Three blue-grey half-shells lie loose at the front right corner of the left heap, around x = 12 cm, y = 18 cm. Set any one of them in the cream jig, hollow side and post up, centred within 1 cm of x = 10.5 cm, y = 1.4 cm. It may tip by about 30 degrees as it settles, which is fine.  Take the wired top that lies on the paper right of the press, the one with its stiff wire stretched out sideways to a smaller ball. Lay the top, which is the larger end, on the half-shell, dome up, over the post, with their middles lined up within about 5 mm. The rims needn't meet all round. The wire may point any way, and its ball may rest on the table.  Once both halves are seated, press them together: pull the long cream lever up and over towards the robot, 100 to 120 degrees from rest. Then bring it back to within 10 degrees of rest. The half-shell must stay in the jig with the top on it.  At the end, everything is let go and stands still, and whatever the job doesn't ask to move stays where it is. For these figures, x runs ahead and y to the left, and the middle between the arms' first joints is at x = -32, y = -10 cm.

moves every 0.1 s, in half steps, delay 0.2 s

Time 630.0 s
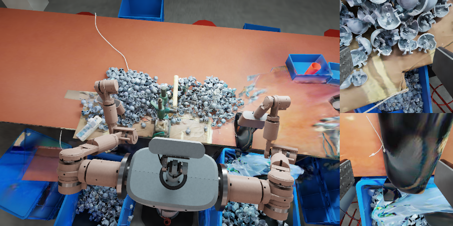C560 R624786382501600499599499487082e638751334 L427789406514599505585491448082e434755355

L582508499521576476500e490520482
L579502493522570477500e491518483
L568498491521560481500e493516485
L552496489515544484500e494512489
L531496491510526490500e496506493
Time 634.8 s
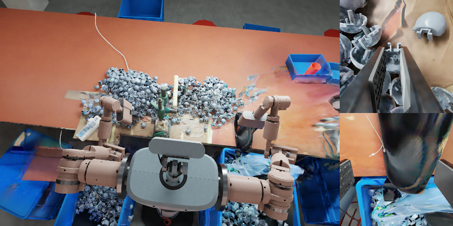C560 R624786382501600499599499487082e638751334 L451806411541590517506516401014e415771339

L504508501
L503504500
hold
L500500500500500500487
L500500500500500500487e490502499
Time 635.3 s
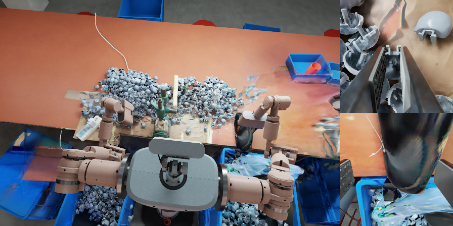C560 R624786382501600499599499487082e638751334 L452808411541590517506515401009e415771338

Le490502499
hold
hold
L504496496
L507492493
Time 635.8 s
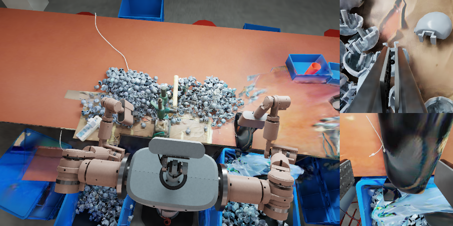C560 R624786382501600499599499487082e638751334 L452808411541590517506516401003e415771338

L510484493500500494498
L511476494500500492498
L513460496498502482498
L514448494497504472498
L513442496494502466498
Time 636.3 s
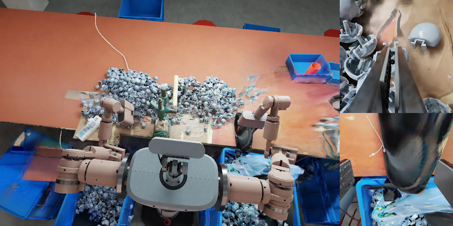C560 R624786382501600499599499487082e638751334 L456801408551585515506513401003e415770339

L514440497495502465498
L508464500498502479498
L501490501
hold
hold
